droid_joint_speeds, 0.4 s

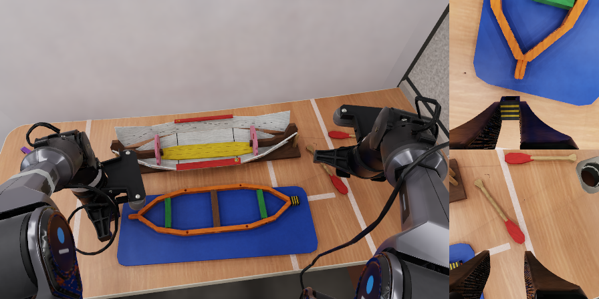R joints -28 75 -46 1 46 -10, 246 -279 121, 30 -15 -94, -30 -95 6, 33. L joints 12 92 -48 1 50 88, 251 204 44, 1 -1 -100, -98 -22 0, 17. Camera -31 6 646, 56 -7 -83, -12 -99 0

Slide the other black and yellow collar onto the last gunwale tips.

[0.00, 0.00, 0.00, 0.00, 0.00, 0.00, 0.66, -0.05, 0.03, 0.03, 0.00, -0.04, 0.35, 0.98]
